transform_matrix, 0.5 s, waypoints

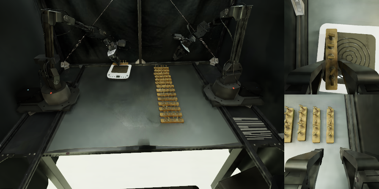R 363 -251 89, 2 64 -77, 100 -3 0, 27. L 349 157 64, 0 -44 -90, -100 2 -1, 22. Camera -696 24 588, 79 -3 -62, -4 -100 -1
right matrix: 0.027 0.999 0.019 0.363 0.769 -0.033 0.638 -0.251 0.639 -0.002 -0.769 0.089; gripper: 0.027
left matrix: -0.026 -1.000 0.002 0.349 -0.899 0.022 -0.437 0.157 0.436 -0.013 -0.900 0.064; gripper: 0.022

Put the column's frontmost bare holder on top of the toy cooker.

right matrix: 0.013 1.000 0.021 0.364 0.770 -0.023 0.638 -0.251 0.638 0.008 -0.770 0.089
left matrix: -0.016 -1.000 -0.010 0.349 -0.898 0.019 -0.439 0.157 0.439 0.002 -0.899 0.057; gripper: 0.000
